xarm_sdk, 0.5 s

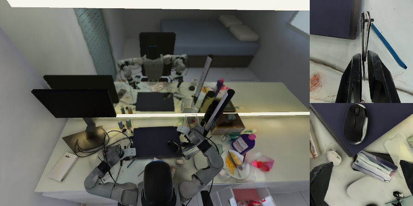R 295 -189 168, 14 21 -97, 82 -57 0, 82. L 223 183 55, 3 -34 -94, -99 -14 2, 5. Camera -88 33 995, 65 -3 -76, -3 -100 2
right.set_servo_cartesian([294.8, -189.1, 168.4, -179.7, -14.8, 55.1])
right.set_gripper_position(843)
left.set_servo_cartesian([222.7, 183.2, 54.6, 179.0, -20.1, -81.7])
left.set_gripper_position(52)

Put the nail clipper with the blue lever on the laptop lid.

right.set_servo_cartesian([294.7, -189.3, 168.3, -179.6, -14.7, 55.0])
right.set_gripper_position(848)
left.set_servo_cartesian([235.3, 169.1, 56.6, 179.3, -20.1, -79.0])
left.set_gripper_position(0)
